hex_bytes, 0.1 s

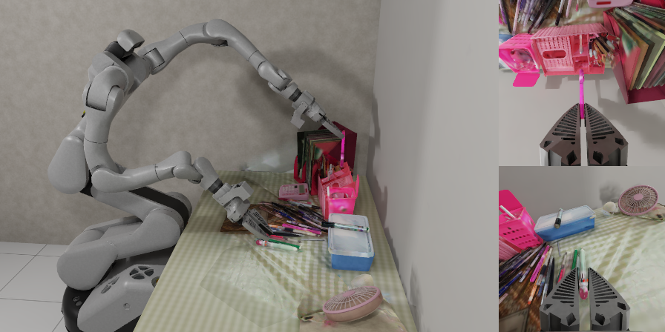R 64 828 1556, 72 68 -16, -37 18 -91, 24. L 378 572 1941, 76 64 -8, 11 0 99, 10. Camera 880, 0 34 94, 100 0 0

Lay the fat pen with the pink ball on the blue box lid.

80580382A800800800C8381E7FE81B800800800FFF
